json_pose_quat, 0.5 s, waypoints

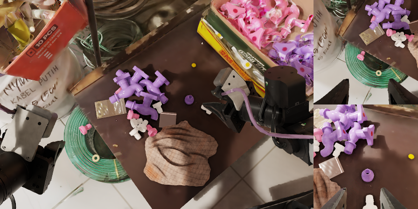R 304 -189 100, 57 56 -61, 67 -74 -5, 33. L 267 162 231, 48 -38 -79, -61 -79 1, 39. Camera 132 4 753, 28 -9 -95, -26 -97 2
{"right": {"position": [0.304, -0.189, 0.100], "rotation": [0.180, -0.840, -0.313, -0.404], "gripper": 0.033}, "left": {"position": [0.267, 0.162, 0.231], "rotation": [0.107, 0.896, -0.303, 0.307], "gripper": 0.039}}

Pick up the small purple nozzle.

{"right": {"position": [0.325, -0.174, 0.053], "rotation": [0.186, -0.815, -0.332, -0.438], "gripper": 0.032}, "left": {"position": [0.271, 0.116, 0.219], "rotation": [0.141, 0.859, -0.358, 0.338], "gripper": 0.032}}
